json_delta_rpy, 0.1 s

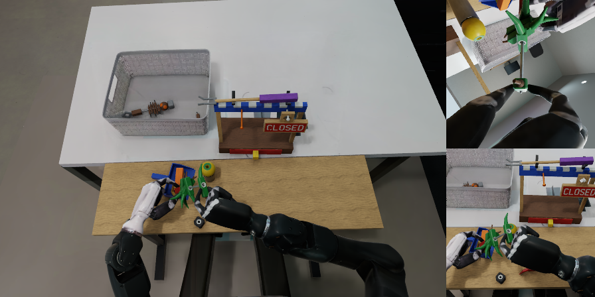R 375 52 199, 83 49 -27, -33 82 47, 15, tips 3 94 165, 2 131 184, -10 96 122, -27 101 119, -48 106 117. L 413 134 95, 33 -81 -49, 93 18 33, 15, tips -4 107 162, -3 144 171, 7 109 114, 24 112 115, 42 111 114. Camera 146 -12 862, 45 2 -89, -4 -100 -4

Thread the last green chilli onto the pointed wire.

{"right": {"position": {"x": 1.4, "y": 5.0, "z": -7.8}, "grip": 0.00}, "left": {"grip": 0.00}}
